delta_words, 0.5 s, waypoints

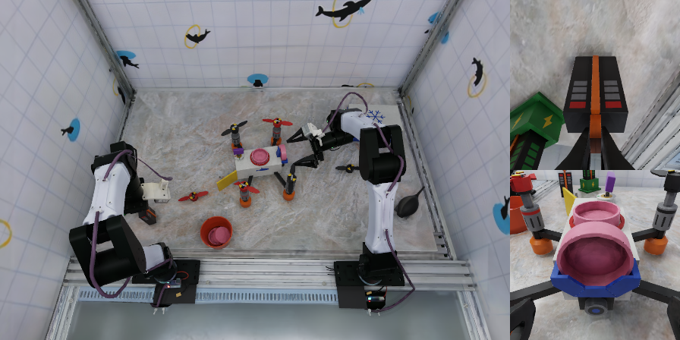R 113 851 549, -95 27 -17, -18 1 98, 91. L -373 847 349, -15 99 -6, 28 -2 -96, 7. Camera 950, -2 87 49, 100 2 0

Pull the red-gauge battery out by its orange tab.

R right 0 tipright 1 open 1 L left 13 down 2 away 3 cw 1 tipleft 5 close 7
